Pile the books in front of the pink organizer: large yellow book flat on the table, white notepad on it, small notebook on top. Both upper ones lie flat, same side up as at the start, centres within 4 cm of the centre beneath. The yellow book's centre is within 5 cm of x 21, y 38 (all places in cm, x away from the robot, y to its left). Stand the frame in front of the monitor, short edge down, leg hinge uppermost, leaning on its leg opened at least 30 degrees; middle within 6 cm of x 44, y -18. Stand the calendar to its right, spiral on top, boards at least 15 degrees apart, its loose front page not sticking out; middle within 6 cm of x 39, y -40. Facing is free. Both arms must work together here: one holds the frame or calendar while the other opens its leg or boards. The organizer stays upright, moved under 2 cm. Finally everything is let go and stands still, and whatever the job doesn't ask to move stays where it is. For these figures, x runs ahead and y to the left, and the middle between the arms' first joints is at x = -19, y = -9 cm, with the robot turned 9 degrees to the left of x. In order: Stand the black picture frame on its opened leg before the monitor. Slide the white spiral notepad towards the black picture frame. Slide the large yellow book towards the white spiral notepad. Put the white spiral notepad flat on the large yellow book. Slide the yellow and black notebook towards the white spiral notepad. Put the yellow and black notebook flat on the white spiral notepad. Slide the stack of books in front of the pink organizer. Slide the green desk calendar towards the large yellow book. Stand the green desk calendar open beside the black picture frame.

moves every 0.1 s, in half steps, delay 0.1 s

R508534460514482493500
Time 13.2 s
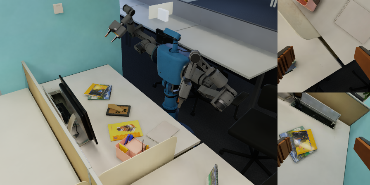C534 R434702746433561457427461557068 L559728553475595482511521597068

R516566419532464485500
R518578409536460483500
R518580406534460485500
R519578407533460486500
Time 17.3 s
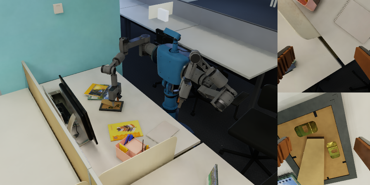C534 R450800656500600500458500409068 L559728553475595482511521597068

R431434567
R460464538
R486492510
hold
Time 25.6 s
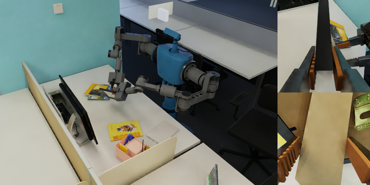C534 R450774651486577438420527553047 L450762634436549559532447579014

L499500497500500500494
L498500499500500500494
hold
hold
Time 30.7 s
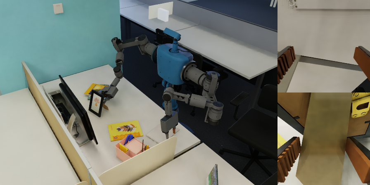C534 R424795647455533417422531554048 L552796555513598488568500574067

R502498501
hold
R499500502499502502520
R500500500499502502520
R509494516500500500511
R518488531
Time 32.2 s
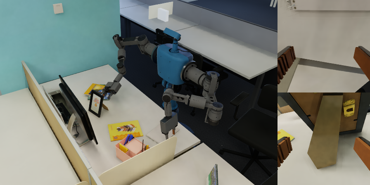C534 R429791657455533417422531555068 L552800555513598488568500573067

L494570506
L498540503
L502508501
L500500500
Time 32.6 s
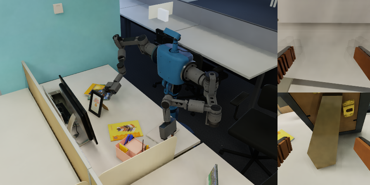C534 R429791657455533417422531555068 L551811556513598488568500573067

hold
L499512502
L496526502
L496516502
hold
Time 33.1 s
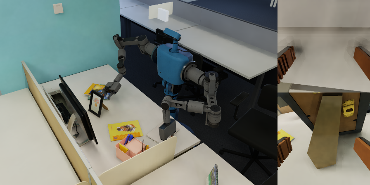C534 R429791657455533417422531555068 L550814556513598488568500573067

hold
hold
L500502500
hold
hold
L500502500
hold
L500502500
hold
L500502500
L500504500
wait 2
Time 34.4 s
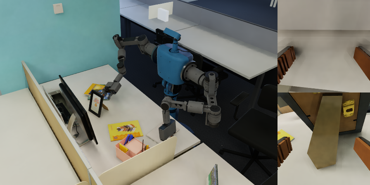C534 R429791657455533417422531555068 L550815556513598488568500573067

hold
L500498500
L502496501
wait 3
L497500501
L496498502
L488498511500504500500
L479500517500506500500
L472500524500514500500
L465500527500522500500
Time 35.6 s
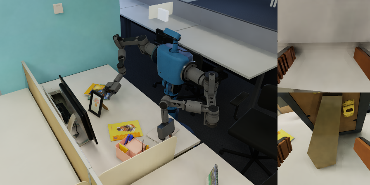C534 R429791657455533417422531555068 L547815559513598488571500571067

L460500534500528500500
L456500540500532500500
L460500541500532500500
L464500543499530502500
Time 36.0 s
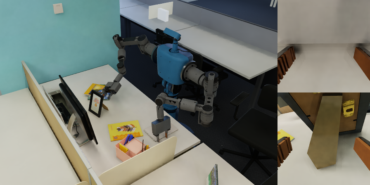C534 R429791657455533417422531555068 L539814566510598485584500554067

L468500541499528502500
L473500537500526500500
L485500522500514500500
L496500507
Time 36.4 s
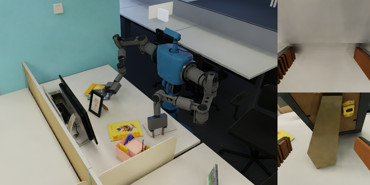C534 R429791657455533417422531555068 L532814574506598483593500537067

hold
hold
L503482492
L507464483
L519446486502498497500
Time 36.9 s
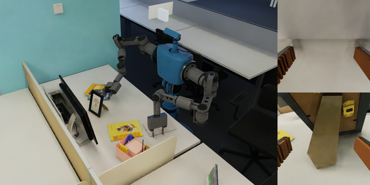C534 R429791657455533417422531555068 L533812573506598483593500536067

L531432494503496492500
L558432503501498498500
L583438510498500506500
L548466504
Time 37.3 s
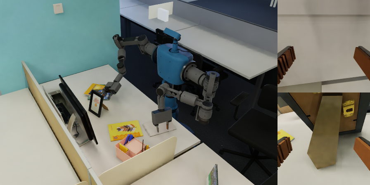C534 R429791657455533417422531555068 L543798573508598484593499537067

L510492499
hold
hold
L497532505
L497566512
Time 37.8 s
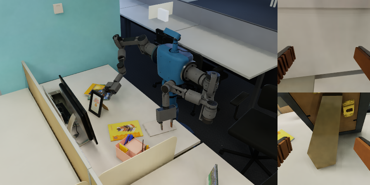C534 R429791657455533417422531555068 L546797574507598484593500537067

L498568513
L498562511
L498546506
L501534503
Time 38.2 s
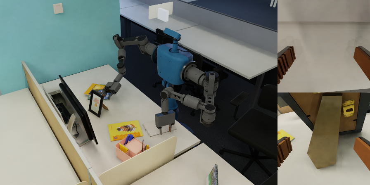C534 R429791657455533417422531555068 L546810576507598483593500537067

L501520503
L499510504
L492504516
L489502527
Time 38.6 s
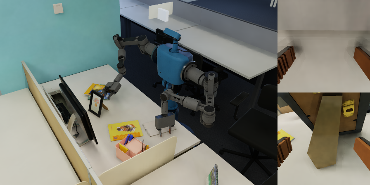C534 R429791657455533417422531555068 L545814577507598484593500537067

L484500538502502501500
L480500544503502502500
L476500554503504502500
L475500563504504501500
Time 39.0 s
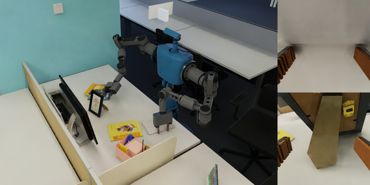C534 R429791657455533417422531555068 L542814585506599485593500536067

L473500566506504502500
L473500566505504503500
L474500567503504502500
L475500565504504501500
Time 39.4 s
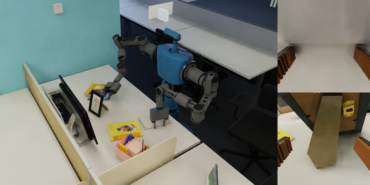C534 R429791657455533417422531555068 L536814599504599488594501534067

L475500565504504501500
L474500567506504502500
L474502567506504502500
L475502565
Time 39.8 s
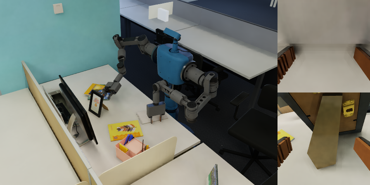C534 R429791657455533417422531555068 L530815613502600492595500532067

L477500566503504502500
L477500566506504502500
L477500566506504502500
L479500568
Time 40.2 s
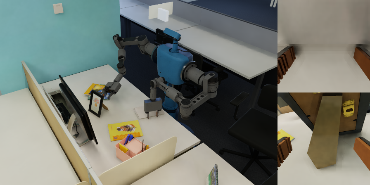C534 R429791657455533417422531555068 L525815627501600495595500530067

L479500568504502501500
L480500566506504502500
L482500555
L485500548502502501500
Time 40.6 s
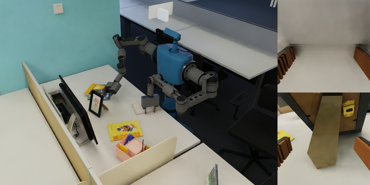C534 R429791657455533417422531555068 L520815641500600498596500528067

L492500526
L500500507
hold
hold
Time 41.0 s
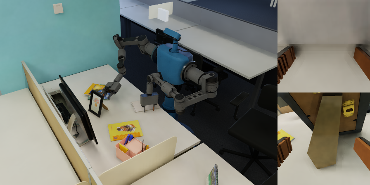C534 R429791657455533417422531555068 L519815646500600499596501527067

L501480491
L502460482
L486454467504486505500
L468454454508472510500
L442470432510454517500
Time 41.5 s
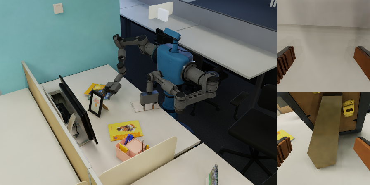C534 R429791657455533417422531555068 L517807641497600501594502535067

L421484413513438521500
L417490405514436522500
L417492405513436523500
L418492406515436524500
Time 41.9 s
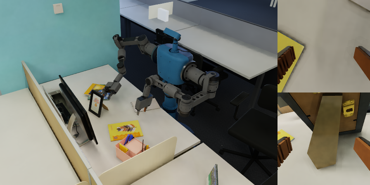C534 R429791657455533417422531555068 L500803623479598506568510573067

L417492405515436524500
L418492404516438523500
L418492406517440526500
L418492404517438526500
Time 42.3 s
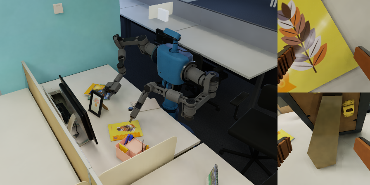C534 R429791657455533417422531555068 L482801603459591502523508597067

L419492405517440526500
L455496445507468514500
L491500489
hold
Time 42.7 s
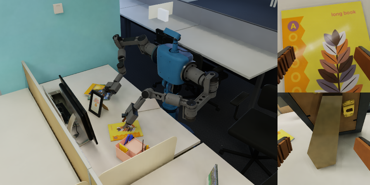C534 R429791657455533417422531555068 L469800587447585494490501599067

hold
hold
L503536507
L504570512
L503558509
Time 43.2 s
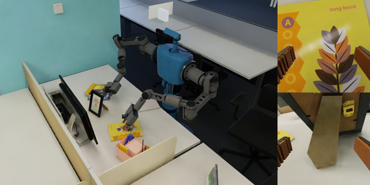C534 R429791657455533417422531555068 L470805588447585494490501600067

L502536504
L502518501
L500504500
hold
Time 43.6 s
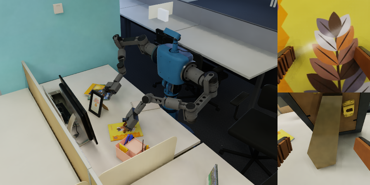C534 R429791657455533417422531555068 L470812589447585494491501600067

hold
hold
L500502500
L500504500
L500504500
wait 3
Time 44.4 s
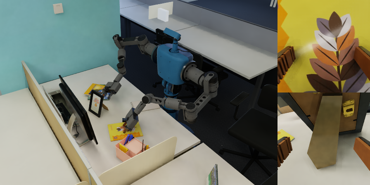C534 R429791657455533417422531555068 L470812589447585494491501600067

hold
L507500512
L512502522500498500500
L513502523
L515500524
L515502524501498498500
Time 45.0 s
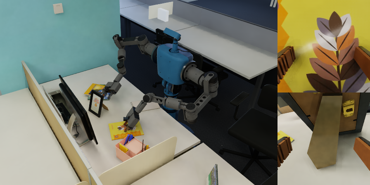C534 R429791657455533417422531555068 L472812593447584493489501599067

L510502514
L510502517
L513502523
L515502524500498500500
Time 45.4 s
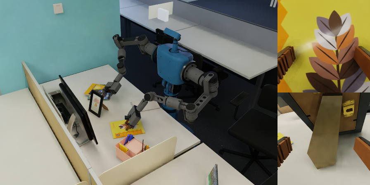C534 R429791657455533417422531555068 L474812597447585493488500599067

L515502524
L515502524
L510502517
L510502517
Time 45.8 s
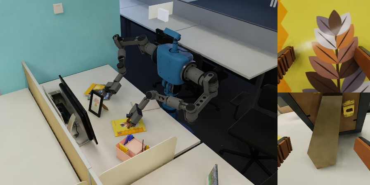C534 R429791657455533417422531555068 L477812601447584492486500599067

L513500521500498500500
L513500521
L511502519
L509502518
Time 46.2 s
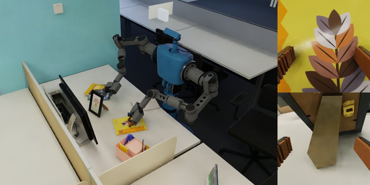C534 R429791657455533417422531555068 L479812606447584492486500599067

L510502517
L509502516
L506502509
L502474504
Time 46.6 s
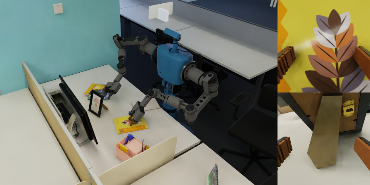C534 R429791657455533417422531555068 L481812609447584492485500599067

L502446501
L500464500
L500492500
L501500498
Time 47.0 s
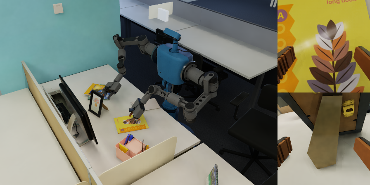C534 R429791657455533417422531555068 L481806610447585492486500599067

L500500500
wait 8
R516498498516490498500 L529494525491532489500
R521494497518486498500 L529494525491532489500
R521488497519486493500 L536492532493538486500
R520492499519488496500 L529494525493532488500
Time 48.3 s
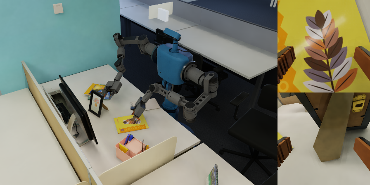C534 R433791657462542418418526551068 L487805614452588498506506600067

R537492503523486491500 L538490530492536487500
R537496506522482496500 L531494526491532489500
R553492507532476492500 L538490533490538486500
R590500527549464495500 L560484550486566478500
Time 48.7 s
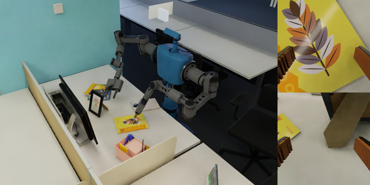C534 R440790658474558423412518544068 L494804621462592504534510594068

R614502538554460495500 L569482556487572477500
R619506546552460499500 L569482556487570477500
R619510549549460499500 L567482555487570477500
R616512554547462502500 L567482555487572477500
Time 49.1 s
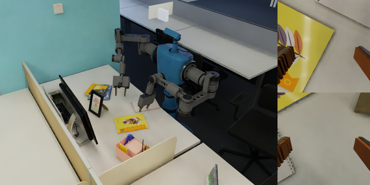C534 R464792667494585448403507521068 L509800632483598509579509560067

R617512555543462505500 L568482553488572478500
R613514557542464506500 L538490530495540487500
R615514558539464507500 L507498507498508496500
R617514559539462507500
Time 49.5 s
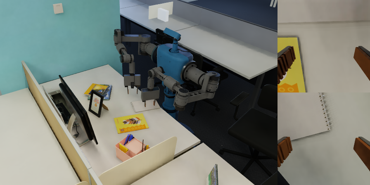C534 R489795680502598478400500495068 L519797641498600506597500525068

R614514560537464506500
R567508533519478503500
R517502507503494502500
hold
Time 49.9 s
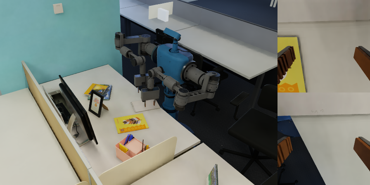C534 R506797689500600498403500475068 L519797641498600506597500525068

hold
hold
R501542496 L499542509500498500500
R501584488500498500500 L498582518
R504576493 L502576516500498500500
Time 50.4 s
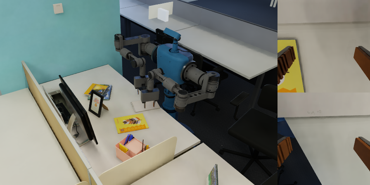C534 R506803688499600498403499475068 L519803642498600505597501525068

R506556499 L502558508
R501534498 L498534503
R501520498 L501518503
R503508492 L497508508
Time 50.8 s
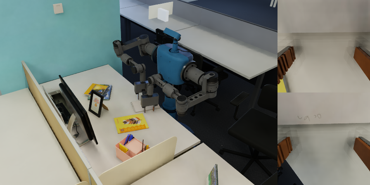C534 R506814687500600498403499475068 L519814643498600505596500526068

R504500486 L496502514
R506500484 L496500517
R506500484 L496500517
R503500492 L499500509
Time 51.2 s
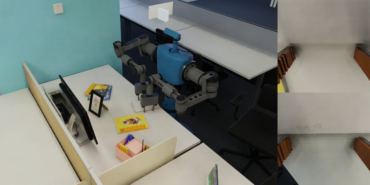C534 R507815685500600499403500474068 L518815645498600505597501526068

hold
hold
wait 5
R501486496 L498486503
R502470494 L498472506
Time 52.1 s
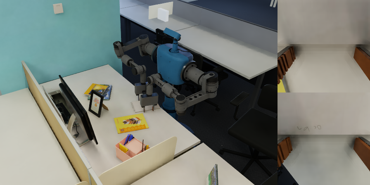C534 R507814685500600499403500474068 L518814645498600504597500526068

R500466493 L498468503
R499468490 L496468502
R488478468496498499500 L485478483
R477488448492498497500 L475486462
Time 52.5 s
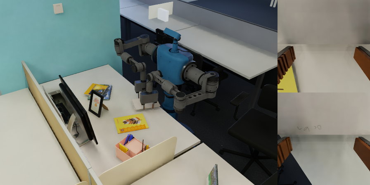C534 R506808683500600499403500474068 L517808644499600504597500526068

R468496433491498496500 L466494443502496501500
R463502422489498498500 L460500434
R463504419488500497500 L459504432500496500500
R461502418488498497500 L459504432
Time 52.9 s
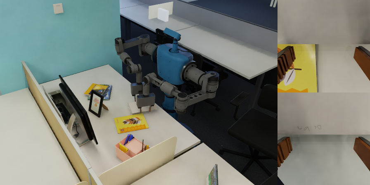C534 R499807669502600493404500473068 L510807630498600503596501527068

R460502420488500497500 L459502432
R461504418488500497500 L459502432500498500500
R463502419489498498500 L460504434
R463502419491500496500 L460504434500498500500
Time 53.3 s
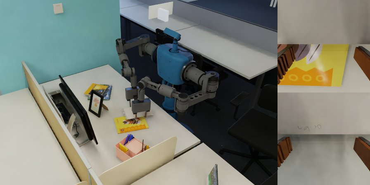C534 R489808652504599486404499471068 L501807614499600502596501529068

R461504418489500495500 L461502433498496499500
R465502419488500497500 L460502434
R463502419488500497500 L460504434
R464502421489500495500 L460504434500498500500
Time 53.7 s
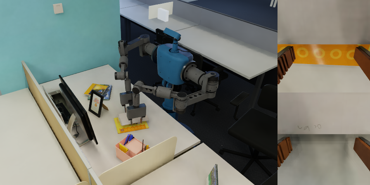C534 R480809636506597478405499469068 L493808597499600500595500531068

R479500452495502497500 L476502467
R499498487 L494500501
R503498495 L500500507
R502498494 L500500507
